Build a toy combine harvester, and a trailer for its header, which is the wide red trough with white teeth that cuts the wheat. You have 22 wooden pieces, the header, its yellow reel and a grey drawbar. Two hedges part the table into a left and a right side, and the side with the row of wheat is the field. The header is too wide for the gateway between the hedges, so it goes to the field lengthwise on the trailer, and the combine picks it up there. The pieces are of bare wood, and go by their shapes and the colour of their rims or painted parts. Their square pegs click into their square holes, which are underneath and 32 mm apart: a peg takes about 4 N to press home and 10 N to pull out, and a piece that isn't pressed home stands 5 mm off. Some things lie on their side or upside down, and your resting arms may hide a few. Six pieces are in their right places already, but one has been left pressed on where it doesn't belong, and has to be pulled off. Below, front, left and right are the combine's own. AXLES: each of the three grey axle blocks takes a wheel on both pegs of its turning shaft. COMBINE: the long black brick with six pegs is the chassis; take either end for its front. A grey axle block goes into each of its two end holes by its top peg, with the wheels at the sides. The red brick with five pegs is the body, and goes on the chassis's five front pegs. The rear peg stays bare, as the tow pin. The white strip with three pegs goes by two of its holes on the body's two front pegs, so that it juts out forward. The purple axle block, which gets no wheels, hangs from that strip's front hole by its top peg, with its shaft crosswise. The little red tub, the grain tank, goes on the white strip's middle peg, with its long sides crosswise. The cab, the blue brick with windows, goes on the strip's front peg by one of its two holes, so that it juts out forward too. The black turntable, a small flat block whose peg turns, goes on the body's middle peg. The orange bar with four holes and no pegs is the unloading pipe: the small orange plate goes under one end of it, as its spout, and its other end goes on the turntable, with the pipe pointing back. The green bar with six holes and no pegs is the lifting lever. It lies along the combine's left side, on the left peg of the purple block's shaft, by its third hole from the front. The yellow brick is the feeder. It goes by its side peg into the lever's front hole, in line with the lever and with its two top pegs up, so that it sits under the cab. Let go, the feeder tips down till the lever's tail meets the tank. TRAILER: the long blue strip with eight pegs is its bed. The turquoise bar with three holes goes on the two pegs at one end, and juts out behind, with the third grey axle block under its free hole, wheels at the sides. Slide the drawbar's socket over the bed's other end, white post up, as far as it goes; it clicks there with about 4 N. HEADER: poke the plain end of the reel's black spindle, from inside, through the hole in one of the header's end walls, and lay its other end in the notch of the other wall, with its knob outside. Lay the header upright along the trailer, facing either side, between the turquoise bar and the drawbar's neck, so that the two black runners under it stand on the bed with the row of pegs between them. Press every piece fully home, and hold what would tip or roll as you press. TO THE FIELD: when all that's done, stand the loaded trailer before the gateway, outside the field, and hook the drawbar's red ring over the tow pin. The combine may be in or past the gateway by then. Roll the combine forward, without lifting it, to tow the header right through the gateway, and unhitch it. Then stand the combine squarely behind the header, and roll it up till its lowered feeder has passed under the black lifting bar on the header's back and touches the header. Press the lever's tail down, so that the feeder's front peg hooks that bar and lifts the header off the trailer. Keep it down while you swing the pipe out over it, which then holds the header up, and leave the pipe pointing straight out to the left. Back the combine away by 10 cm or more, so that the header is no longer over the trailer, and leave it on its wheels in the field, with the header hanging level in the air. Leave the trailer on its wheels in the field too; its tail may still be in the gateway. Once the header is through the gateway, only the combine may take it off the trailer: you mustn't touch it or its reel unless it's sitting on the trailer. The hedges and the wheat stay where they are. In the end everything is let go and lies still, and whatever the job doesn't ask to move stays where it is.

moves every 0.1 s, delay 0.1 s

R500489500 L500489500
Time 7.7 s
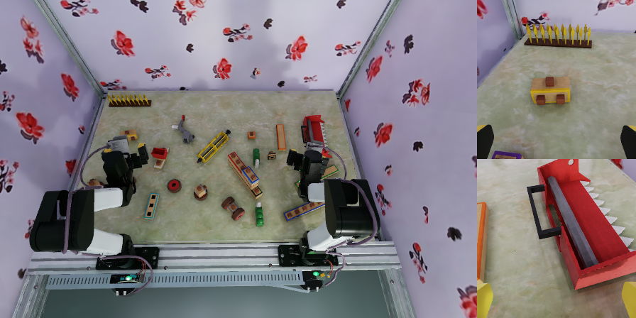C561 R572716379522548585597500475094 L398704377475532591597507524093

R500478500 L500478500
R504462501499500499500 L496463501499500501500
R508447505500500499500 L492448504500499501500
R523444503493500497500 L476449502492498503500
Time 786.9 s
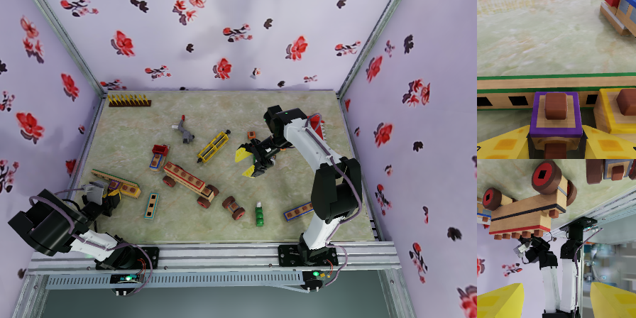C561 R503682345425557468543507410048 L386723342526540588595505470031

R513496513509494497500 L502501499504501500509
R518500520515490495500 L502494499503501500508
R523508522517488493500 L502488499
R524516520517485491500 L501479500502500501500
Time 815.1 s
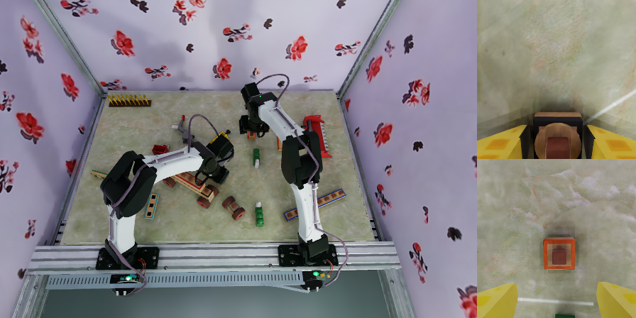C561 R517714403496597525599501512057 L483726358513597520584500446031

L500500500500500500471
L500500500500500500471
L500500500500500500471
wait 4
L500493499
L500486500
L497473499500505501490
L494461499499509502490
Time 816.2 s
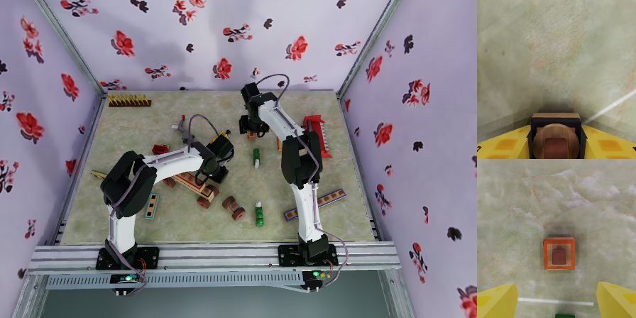C561 R517714403496597525599501512057 L483726358513597520584500445031

L490452500499517503490
L488448499499523502490
L483448498499527502490
L480451495498528502490
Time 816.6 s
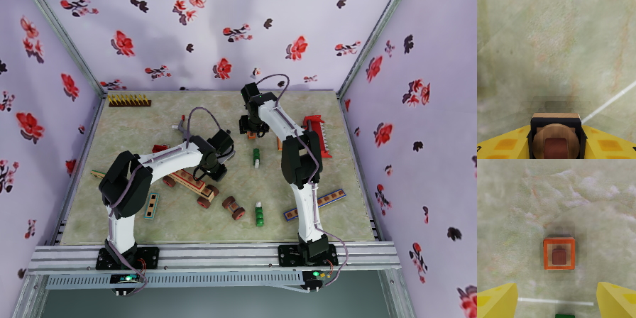C561 R517714403496597525599501512057 L480718358510598517574504433031

L480454492498530501490
L482456490497531500490
L482456489497532499490
L483456490497532498490
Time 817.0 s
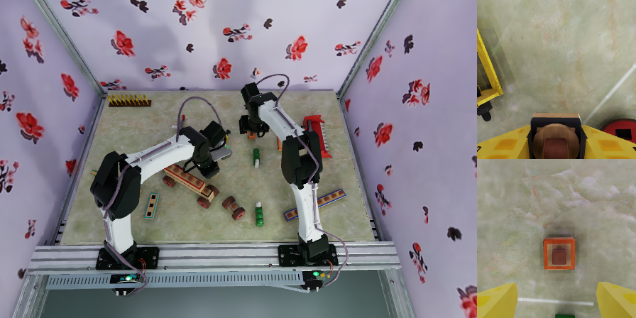C561 R517714403496597525599501512057 L475712358509599511557504418031

L482456488498532497490
L482457486498532497490
L482458485498532496490
L483459485497532495490
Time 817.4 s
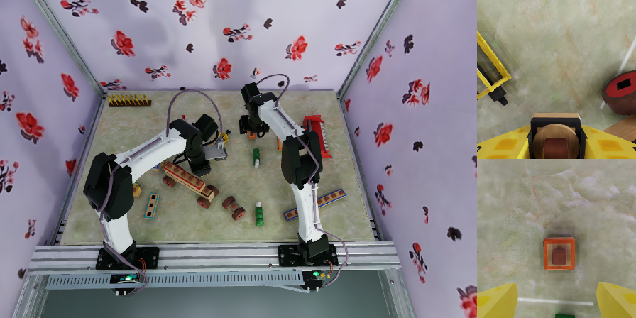C561 R517714403496597525599501512057 L469706356510599506532502405031

L482460484497531494490
L482461483497531494490
L483462481498532493490
L484462480498532492490
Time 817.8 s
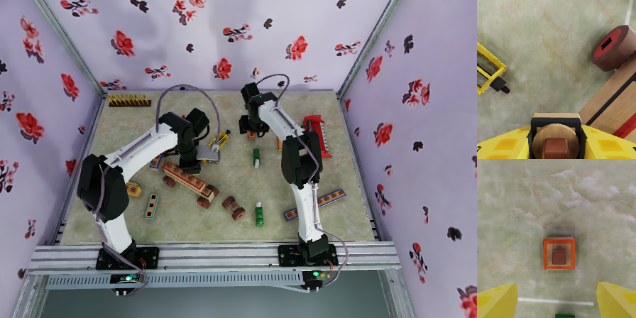C561 R517714403496597525599501512057 L463701355512599499506499400031

L485464479499532491490
L485466479499531491490
L485470479499531490490
L485475479498530490490
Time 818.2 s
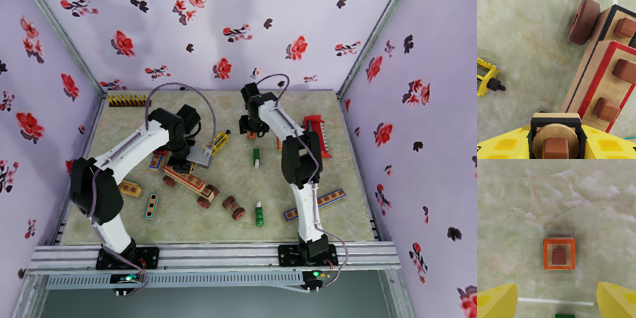C561 R517714403496597525599501512057 L459696352515599495478498402031

L489479481498523491490
L493486481498517493490
L495491481497513494490
L495494482497510494490
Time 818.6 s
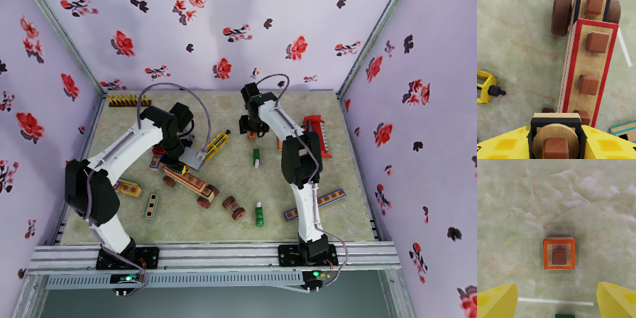C561 R517714403496597525599501512057 L456695350517598491458499409031

L496494485498509494490
L497493488499507493490
L498492490500507493490
L498492491500506494490
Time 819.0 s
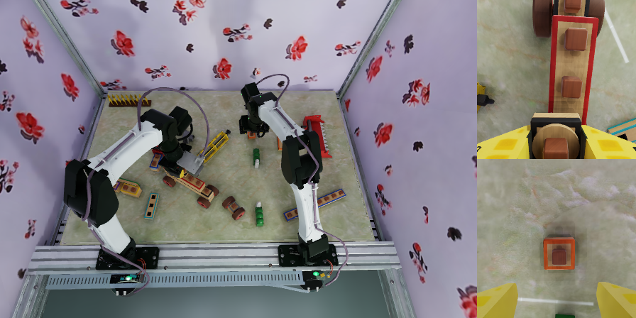C561 R517714403496597525599501512057 L455697349518598489453498412031

L498492491499504495490
L498492491499503495490
L498492491498502496490
L498492491498502496490
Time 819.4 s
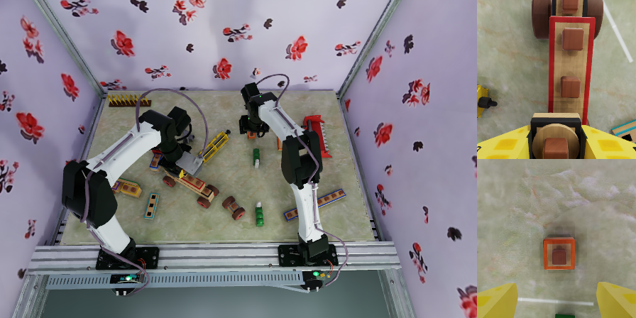C561 R517714403496597525599501512057 L455697349519598489451500413031

L498492491498502496490
L498492491498502496490
L498492491498502496490
L498492491498502497490
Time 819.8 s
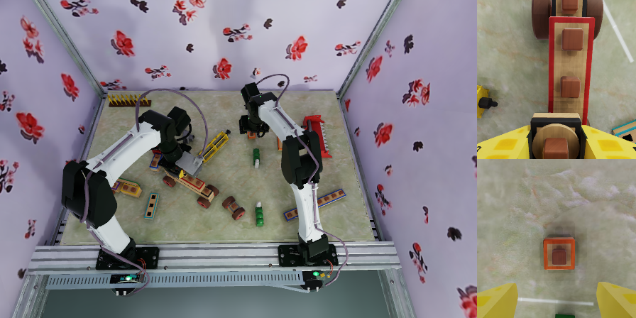C561 R517714403496597525599501512057 L455697349519598489450501413031

L498492491498501497490
L498492491498501497490
L498492491498501497490
L498492491498501497490
L498492491498501497490
L498492491498501497490
L498492492498501497490
L499493493
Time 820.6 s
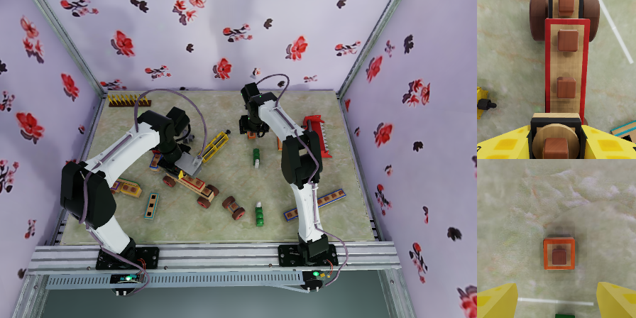C561 R517714403496597525599501512057 L455697348521597489450501414031

L499495494
L499495494
L498495494
L499495497498500501490
L499495500498500502490
L499496499494501503490
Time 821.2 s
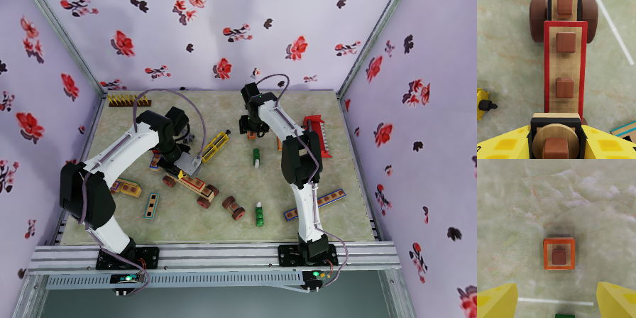C561 R517714403496597525599501512057 L455696348522597488449501414031

L498498498490501503490
L499500499491501502490
L498502497492501502490
L499500497494501501490
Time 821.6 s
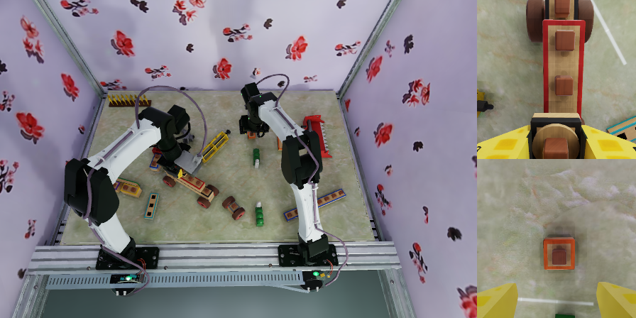C561 R517714403496597525599501512057 L454696348520597484449496414031

L501498498496501500490
L501498499496500500490
L501499500497500500490
L501499500497500500490
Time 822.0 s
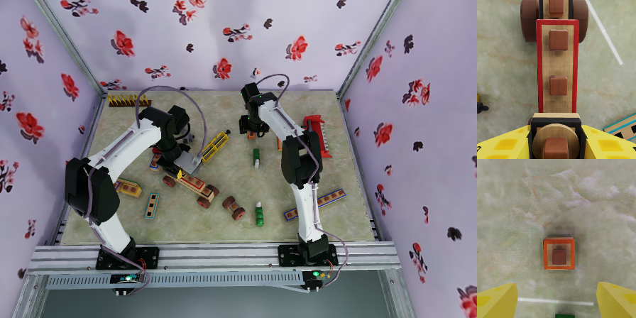C561 R517714403496597525599501512057 L454696347519597482448495414031

L501499500497500500490
L501499500497500500490
L501499500497500500490
hold
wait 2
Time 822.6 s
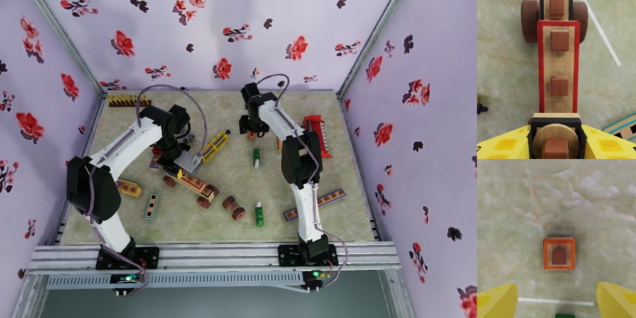C561 R517714403496597525599501512057 L454696347519596481449493415031

hold
hold
hold
hold
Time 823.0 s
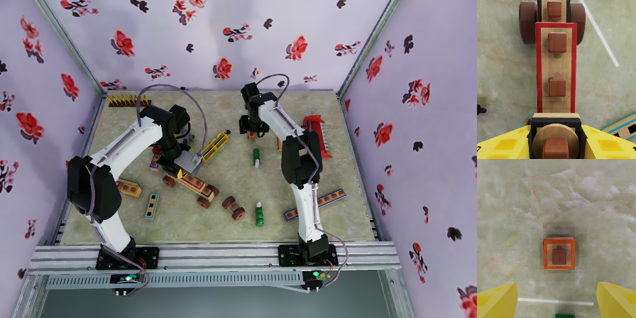C561 R517714403496597525599501512057 L454696347519596479448492415031

L500502501
L500504501
L500505501
L501507501
L500508501
L500509501
L499508499500500501490
L499508497
L498508495499500501490
L497508494
L497506494499500501490
L497505494
L497505493
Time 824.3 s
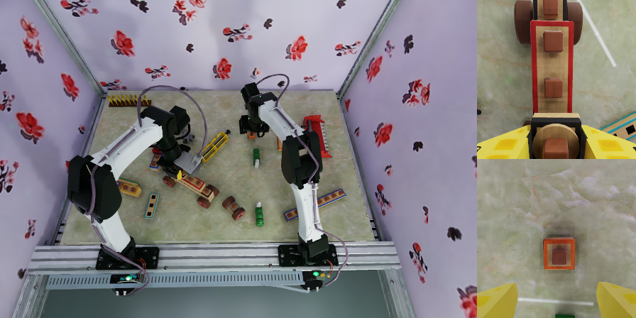C561 R517714403496597525599501512057 L454697346519596478449491415031

L496504492
L496504492
L495504491
L496505493501500500490
L497506495503500500490
L498507497505500499490
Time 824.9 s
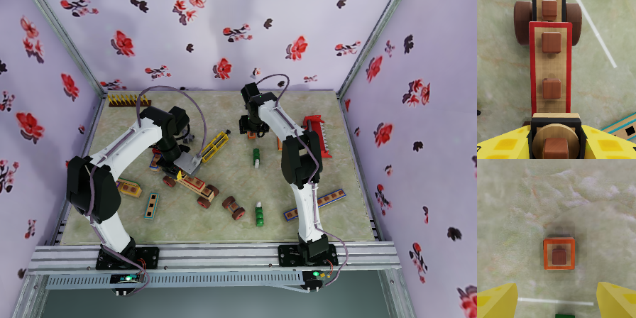C561 R517714403496597525599501512057 L454697346520596479449491415031

L499508500507500499490
L500508502507500498490
L501508504508500498490
L501508504506500499490
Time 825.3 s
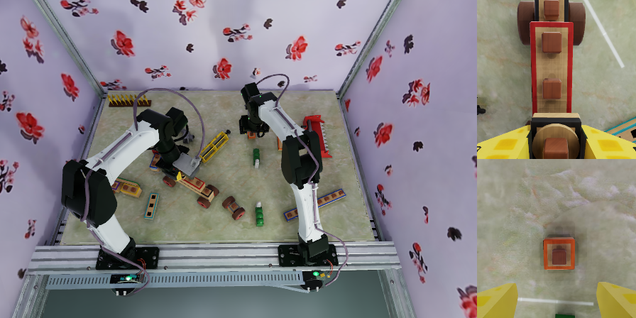C561 R517714403496597525599501512057 L454697346522596483449496414031

L501508504504500500490
L501508504503500500490
L501508504503500500490
L501507504503500500490
L501507504503500500490
L501508504503500500490
L501507504503500500490
L501508504503500500490
L501508504503500500490
L501507504503500500490
L501508504503500500490
L501508504503500500490
L501508504503500500490
L501507504503500500490
L501504503
L500501502502500500490
L500497501501500500490
L500493500500500500490
L500494501497500502490
L501495503495500503490
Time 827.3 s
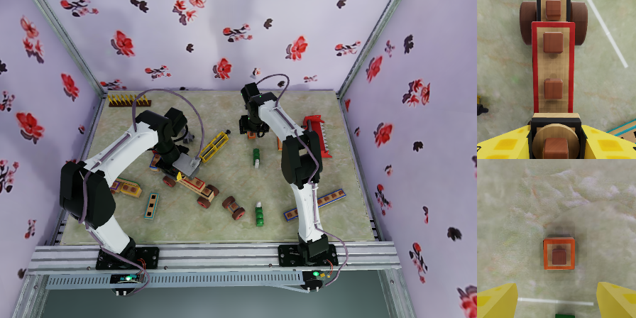C561 R517714403496597525599501511057 L454697346522596484449498414031

L501498503493500504490
L500501500492500505490
L498499498494500504490
L498497496496500503490
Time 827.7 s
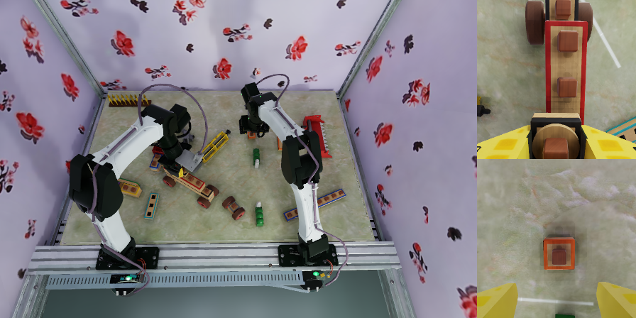C561 R517714403496597525599501511057 L455697349520596478449491415031

L497496495498500502490
L498496496
L498497497
L498497497
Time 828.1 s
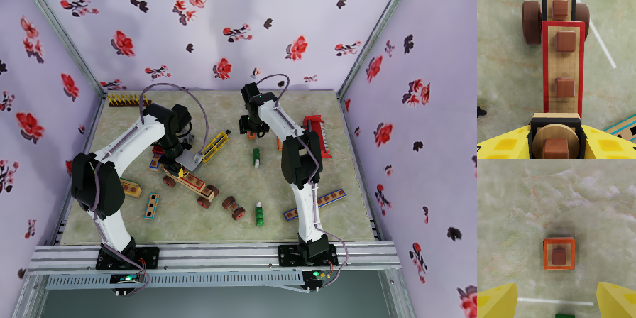C561 R517714403496597525599501511057 L455697348519595477449490415031

L499497498
L498497498
L499497498
L499497498
L499497498
L499497498
L499497498
L499497498
L499498498
hold
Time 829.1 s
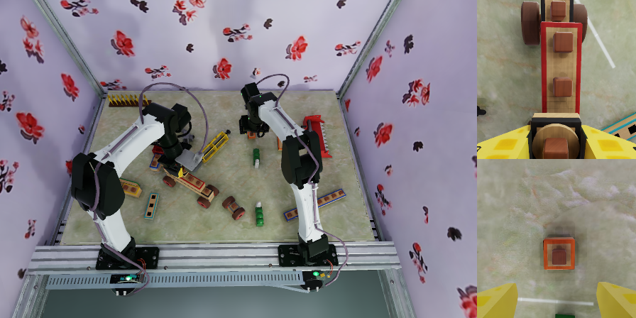C561 R517714403496597525599501511057 L455696348519595477449489415031

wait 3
L500502500
L499504501
L499505501
L499507501
L500507501
L500507501
L500506501
L500506501
L500507501
L500506501
L499506501
L499506501
L500506501
L500506501
L500506501
L500506501
L500506501
L500507501
L499508501
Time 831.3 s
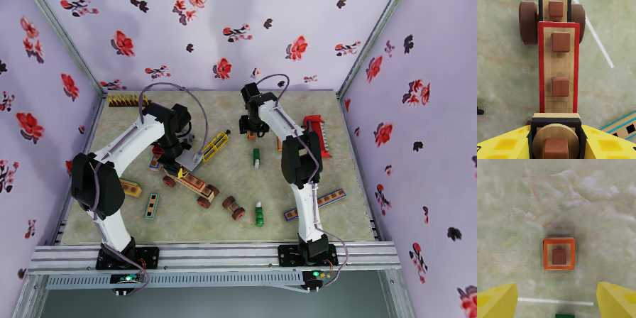C561 R517714403496597525599501511057 L454696348518595476449489415031

L500507501
L500506501
L500505501
L500505501
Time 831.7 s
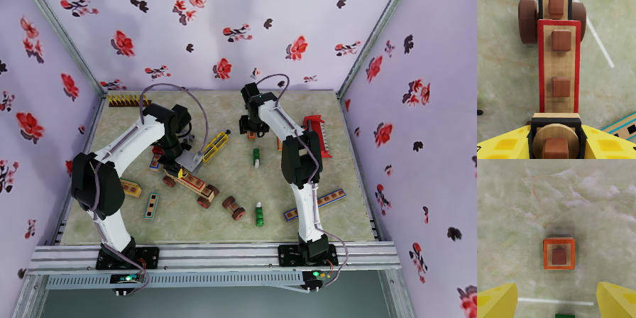C561 R517714403496597525599501511057 L454697348518595477449489415031

L500504500
L500504500
L500504500
L500504500
L500504500
L500504500
L500504500
L500504500
L499503500
L499503500
L499503500
L499504499
L499504498
L499504497
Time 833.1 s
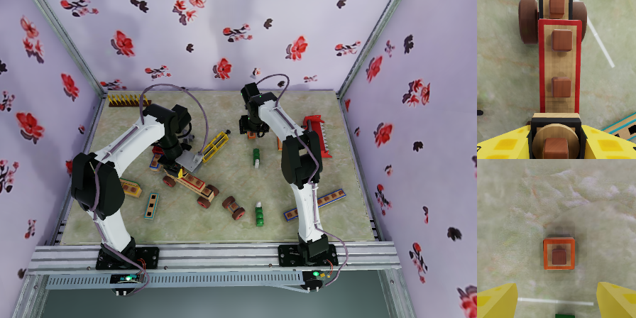C561 R517714403496597525599501511057 L454697348518596477449489415031

L498504496
L497504496
L497504495
L497504494
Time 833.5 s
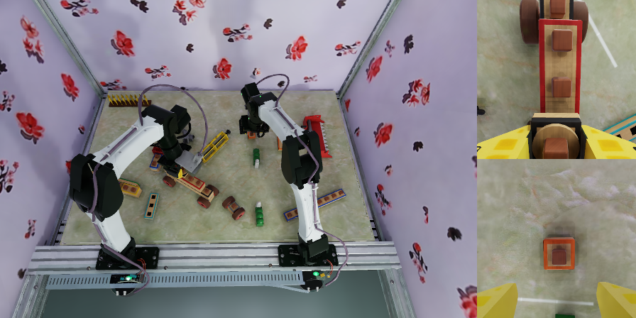C561 R517714403496597525599501511057 L454697348519596478449491415031

L496504493
L496504493497500501490
L496504493497500502490
L497504493497500502490
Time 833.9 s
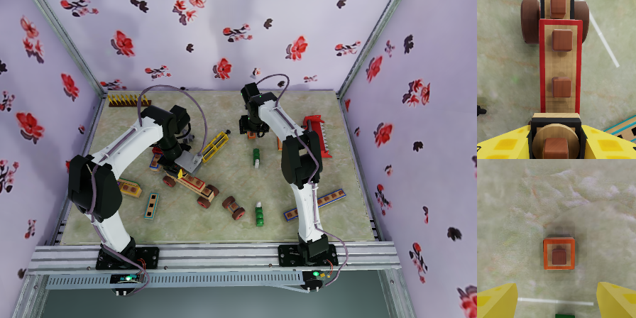C561 R517714403496597525599501511057 L454697348520596479449492415031

L497504492496500502490
L496504493496500502490
L496504493496500502490
L496504493496500502490
L496504493497500502490
L496504493496500502490
L496504493497500502490
L496504493497500502490
L496504493496500502490
L496504493496500502490
L496504492496500502490
L496504491496500502490
L495504491496500502490
L495504491496500502490
L495504491496500502490
L496504490496500502490
L496504490496500502490
L495504491496500502490
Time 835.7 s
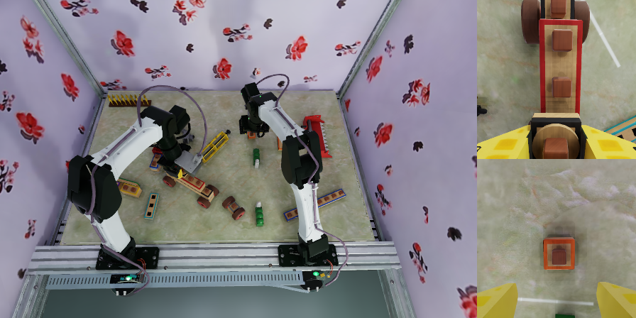C561 R517714403496597525599501511057 L454697348520596480449493414031

L495504491496500502490
L495504491496500502490
L496504490495500502490
L495504491495500502490
L495504491495500502490
L496504490495500502490
L496504490495501502490
L496504490495501502490
L496504490495500502490
L495504490495500503490
L495504489495500503490
L495504489495500502490
L494504489495500502490
L494504489495500502490
L495504488495500503490
L495504488495500503490
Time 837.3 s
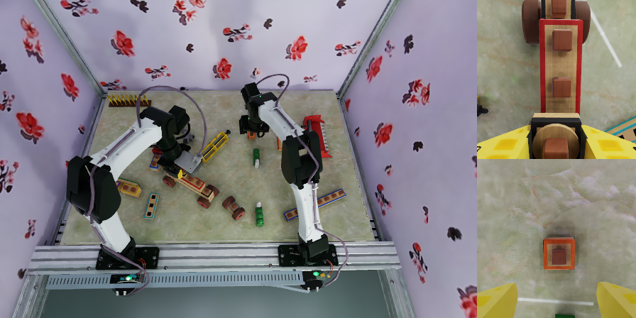C561 R517714403496597525599501511057 L454697348520596481449494414031

L494505488495500503490
L494505489495500503490
L494504489495500503490
L494504489494500503490
L494504489494500503490
L494504489494500503490
L494504489494500503490
L494505489494500503490
L494504489494500503490
L494504488494500503490
L494504488494500503490
L494504487494500503490
L494504487494500503490
L493505486494500503490
L493505487494500503490
L493505487494500503490
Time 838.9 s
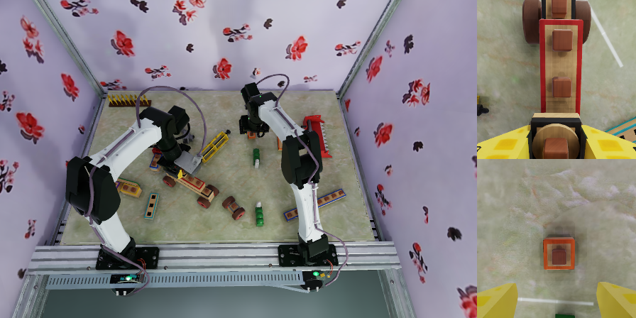C561 R517714403496597525599501511057 L454697348521596482449495414031

L493504486494500503490
L493504486494500503490
L493505486494500503490
L493505486493500503490
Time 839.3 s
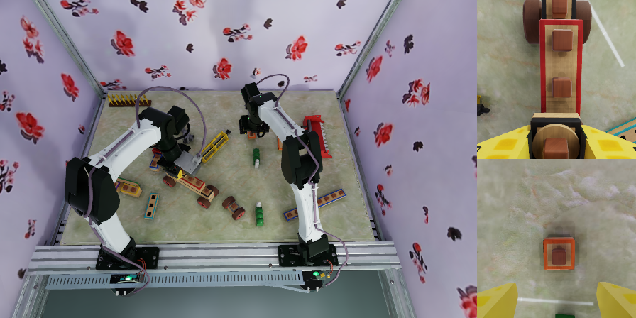C561 R517714403496597525599501511057 L454697348521596482449495414031

L493505486493500504490
L493505486493500504490
L494505486493500504490
L493504487493500504490
L493505487493500504490
L493505487493500504490
L493504487493500504490
L493505488494500503490
L493506488495500503490
L494507489497500502490
L495507491498500501490
L495508493499500501490
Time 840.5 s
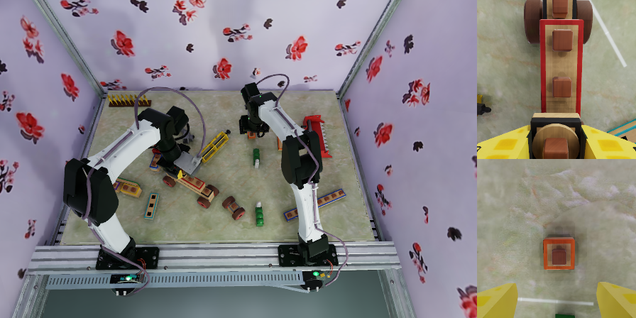C561 R517714403496597525599501511057 L454697348522596484449498414031

L496508495500500501490
L498509496501500500490
L498509498501500500490
L498509499
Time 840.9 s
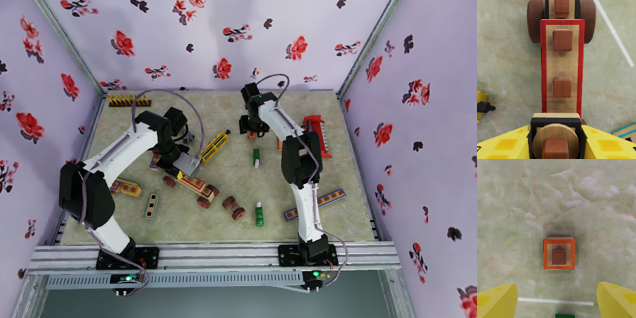C561 R517714403496597525599501511057 L454697348524596488449502414031

L499509500
L499509499498500502490
L499509499498500502490
L499509500
L498509500
L498509500
L498509500
L499509500
L499509499
L498509500
L498509500
L498509500
L499509500
L499509500
L499506500491500504490
L499503501485500507490
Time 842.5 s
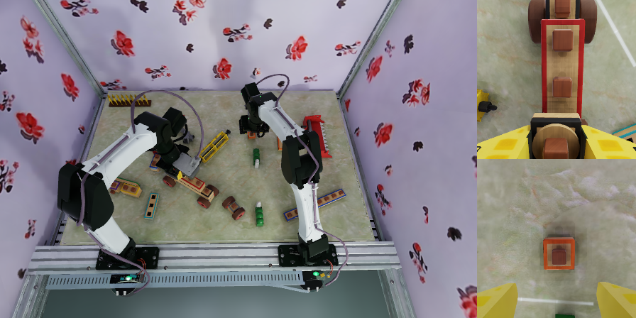C561 R517714403496597525599501511057 L454697348524596488449502414031

L499502501486500507490
L500502499491500504490
L499502498497500501490
L499502498
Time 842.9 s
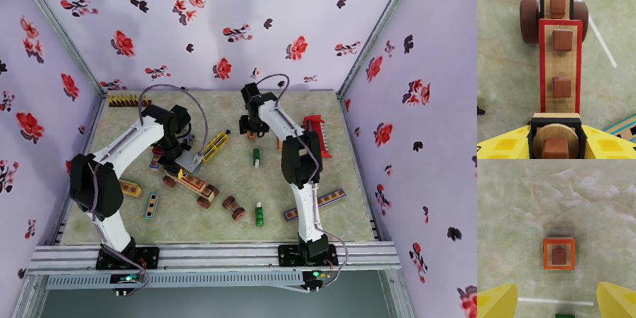C561 R517714403496597525599501511057 L454697348519596478449491415031

L499502497
L498502496
L498502495
L497502494
L497502493
L497502493
L497502493497500501490
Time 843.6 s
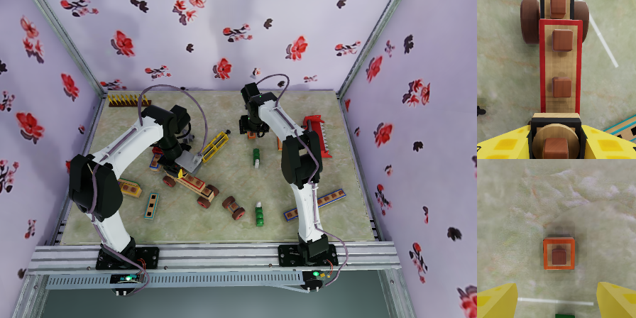C561 R517714403496597525599501511057 L454697348519596479449492415031

L497502493497500501490
L497502493497500501490
L497502493497500501490
L497502493497500501490
L496503493497500502490
L497502493497500501490
L497502493497500501490
L496502493497500501490
L497502493497500501490
L497502493497500501490
L497502493497500501490
L496502493497500501490
L496502492497500502490
L496502492497500502490
L496502492497500501490
L496501492496500501490
L496501492496500502490
L496501491496500502490
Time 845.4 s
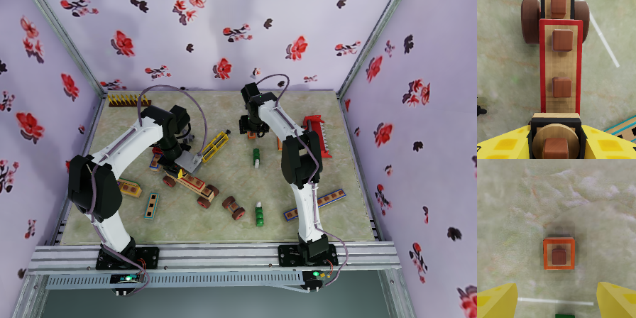C561 R517714403496597525599501511057 L454697348520596480449492414031

L496501491496500502490
L496501492496500502490
L496501492496500502490
L496501492496500502490
L496501492496500502490
L496501492496500502490
L496501492496500502490
L496501492496500502490
L496501492496500502490
L496501492496500502490
L496501492496500502490
L496501491496500502490
L495501491496500502490
L495501491496500502490
L495500491496500502490
L495500490496500502490
L495500491496500502490
L495500490496500502490
L495501490496500502490
L496500490496500502490
L495500490496500502490
L495500491496500502490
L495501491496500502490
L495501490496500502490
L495500490496500502490
L495500490496500502490
L495500490496500502490
L495500490496500502490
L495500490496500502490
L495500490496500502490
L495500490496500502490
L495499489496500502490
L495499489496500502490
L495499489496500502490
L495499490496500502490
L495499490496500502490
L494499490496500502490
L495499490496500502490
L495499489496500502490
L495499489496500502490
L495499490496500502490
L494500490496500502490
L494499490496500502490
L495499489496500502490
L495499489496500502490
L497497493498500501490
L498494497
L499490498
L500486498496500501490
L500489498496500501490
L499493498497500501490
L499497496
L499498496
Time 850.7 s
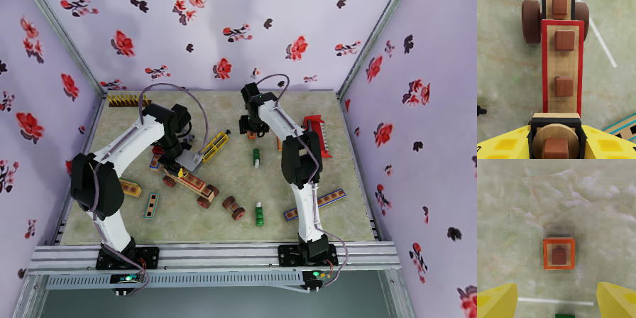C561 R517714403496597525599501511057 L455697348519596478449490415031

L499498496
L499498497
L499498497
L499498497
L499498497
L499498497
L499497497
L499497497
L499497497
L499497497
L499497496
L499497496
L499497497
L500497498
L500497498
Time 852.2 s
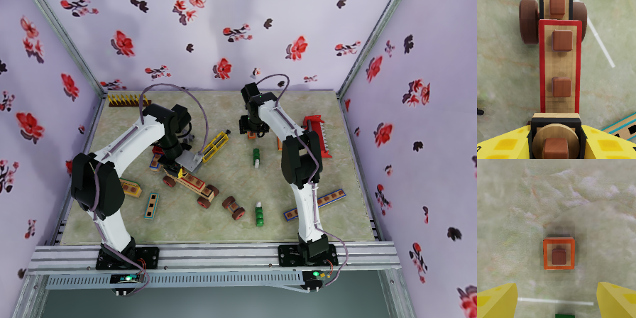C561 R517714403496597525599501511057 L454697348518596477449489415031

L500499499
L500500500
L500501499
L501501499
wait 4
L500501499
L499501498
L499501497
L499501496
L498501495
L498501494
L497501493
L497501492
L497501492
L497501492
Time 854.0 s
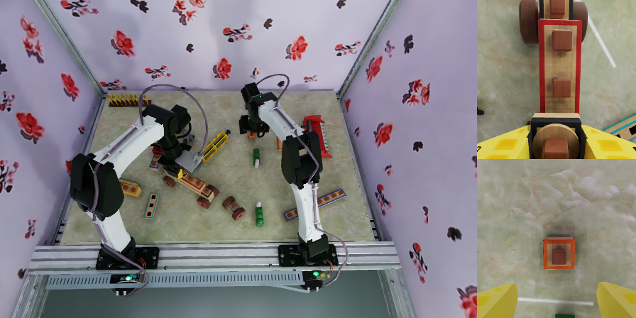C561 R517714403496597525599501511057 L454697348519596478449490415031

L497501492
L497501492
L497501492
L497501492
L497501492
L496501493
L496501493
L497501492
L497501492
L497501492
L497501492
L497500492
L496500491
L496500491
L496499491
L496499491
L496499491
L496499490
L496499490
L496500491
L496500491
L496499491
L496500491
L496499491
L496499490
L496499490
L496500490
L496500490
L498495494499500500490
L499491498
L499486498
L500481498
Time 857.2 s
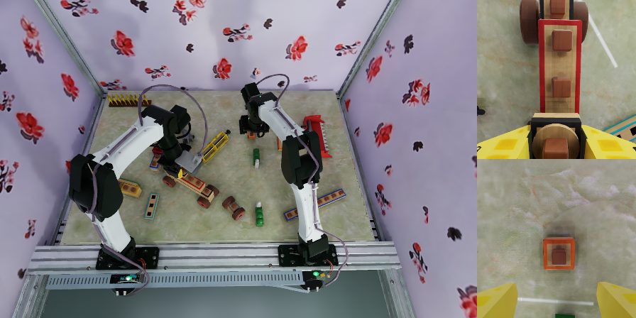C561 R517714403496597525599501511057 L454697347519596478449490415031

L501482500
L501487500
L500491499
L501493500
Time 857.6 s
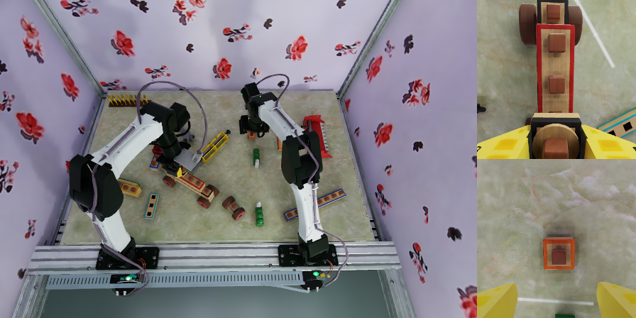C561 R517714403496597525599501511057 L454694347518596477449489415031

L501493501
L502493502
L501493502
L502493502
L502492502
L502492502
L501492502
L501492502
L502493502
L502495502
L502497502
L502500502
L502503502
L502504502
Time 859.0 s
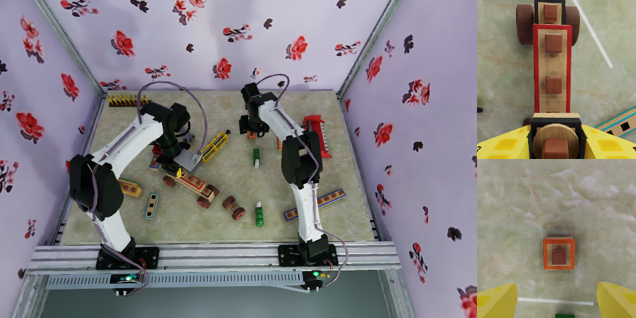C561 R517714403496597525599501511057 L454694347518595476449488415031

L502505503
L502506504502500498490
L502504504503500498490
L503502504503500498490
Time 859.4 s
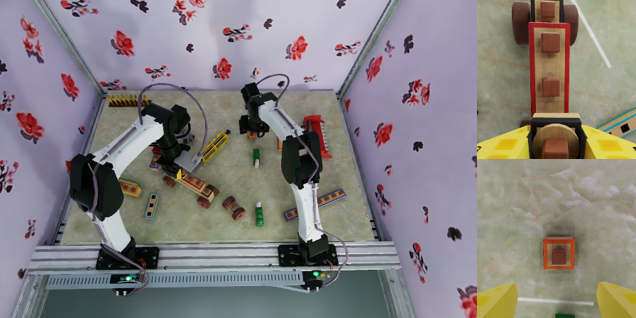C561 R517714403496597525599501511057 L454696346518595475449487415031

L503499505503500498490
L503499505503500498490
L503499505503500498490
L504499505503500498490
L503499505503500498490
L503499505503500498490
L503499505503500498490
L504499505503500498490
L503499505503500498490
L503499505503500498490
L503499505503500498490
L503499504503500498490
